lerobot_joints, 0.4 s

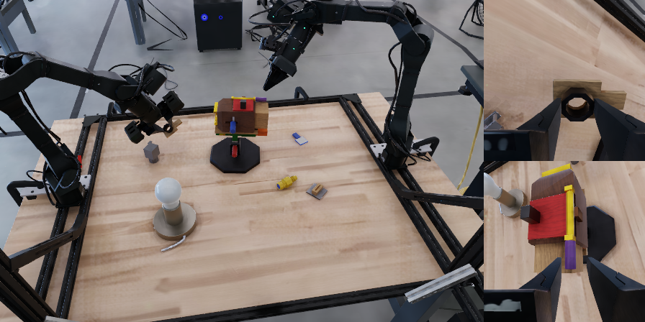R joints -36 97 90 -60 -34 -13, 154 -101 227, -24 60 -77, 91 -15 -40, 22. L joints 34 80 42 -20 -8 -76, 204 203 83, 42 -35 -84, 26 -84 48, 28. Camera -659 95 726, 72 -11 -69, -15 -99 0
{"right_j1.pos": -36.1, "right_j2.pos": 97.4, "right_j3.pos": 89.8, "right_j4.pos": -59.7, "right_j5.pos": -33.6, "right_j6.pos": -13.5, "right_grip.pos": 27, "left_j1.pos": 34.4, "left_j2.pos": 79.6, "left_j3.pos": 42.3, "left_j4.pos": -20.4, "left_j5.pos": -8.4, "left_j6.pos": -75.6, "left_grip.pos": 34}

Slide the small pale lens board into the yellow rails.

{"right_j1.pos": -36.1, "right_j2.pos": 97.4, "right_j3.pos": 89.8, "right_j4.pos": -59.7, "right_j5.pos": -33.6, "right_j6.pos": -13.5, "right_grip.pos": 28, "left_j1.pos": 28.1, "left_j2.pos": 68.8, "left_j3.pos": 30.0, "left_j4.pos": -6.4, "left_j5.pos": -10.8, "left_j6.pos": -65.5, "left_grip.pos": 0}
